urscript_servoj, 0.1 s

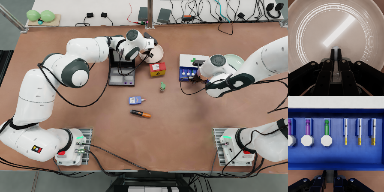R joints 26 16 -2 -149 -25 172 55, 410 -324 25, 14 -1 -99, -11 -99 0, 15. L joints -23 61 -18 -75 22 157 -3, 657 9 31, 28 -29 -91, -71 -70 0, 8. Camera -11 32 940, 33 2 -95, -1 -100 -3
servoj([0.4565, 0.2872, -0.0398, -2.6038, -0.4405, 2.9968, 0.9544]) # right
rq_move(211) # right
servoj([-0.4026, 1.0691, -0.3138, -1.3120, 0.3856, 2.7464, -0.0529]) # left
rq_move(232) # left

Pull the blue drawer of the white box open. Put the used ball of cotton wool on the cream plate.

rq_move(253) # right
servoj([-0.3999, 1.0592, -0.3143, -1.3235, 0.3862, 2.7436, -0.0513]) # left
rq_move(254) # left
